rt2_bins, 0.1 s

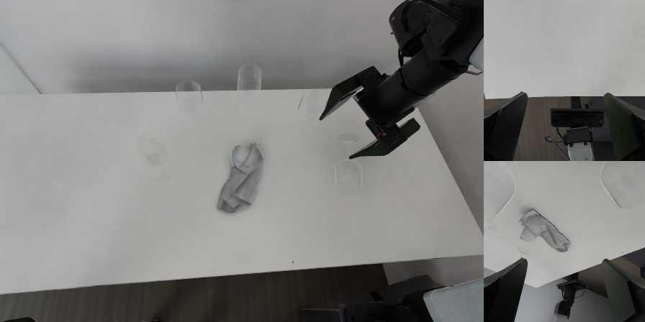R 322 -222 157, 15 21 -97, -83 -50 -23, 87. L 273 357 299, 45 0 -89, 0 -100 0, 87. Camera 51 0 563, 48 -7 -88, -7 -100 4

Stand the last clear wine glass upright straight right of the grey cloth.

0 123 125 126 117 122 137 0 128 128 128 128 128 128 0
